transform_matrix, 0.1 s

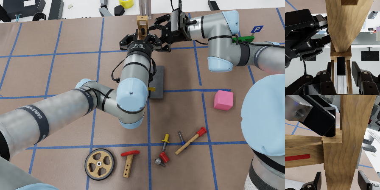R 704 -13 199, 22 89 -40, 93 -7 35, 60. L 652 4 279, 94 -8 -32, 8 100 0, 36. Camera 179 -17 801, 41 4 -91, -2 -100 -6
right matrix: -0.285 0.933 0.219 0.704 0.446 -0.073 0.892 -0.013 0.848 0.352 -0.395 0.199; gripper: 0.060
left matrix: -0.323 0.078 0.943 0.652 0.021 0.997 -0.075 0.004 -0.946 -0.004 -0.323 0.279; gripper: 0.036

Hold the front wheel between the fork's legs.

right matrix: -0.285 0.933 0.219 0.700 0.446 -0.073 0.892 -0.028 0.848 0.352 -0.396 0.206
left matrix: -0.322 0.079 0.944 0.634 0.023 0.997 -0.075 0.005 -0.947 -0.003 -0.322 0.286; gripper: 0.035
